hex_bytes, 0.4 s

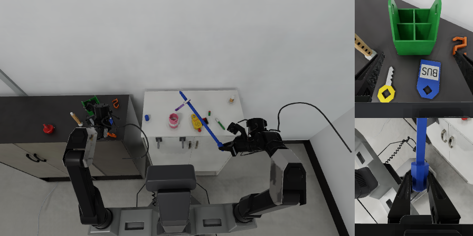R 207 811 337, -71 68 19, 57 41 71, 22. L -424 871 562, -50 48 72, 82 1 57, 102. Camera 958, 1 86 52, 100 -1 0

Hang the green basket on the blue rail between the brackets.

800800800800800800FFF7B17F18897F97B580E093
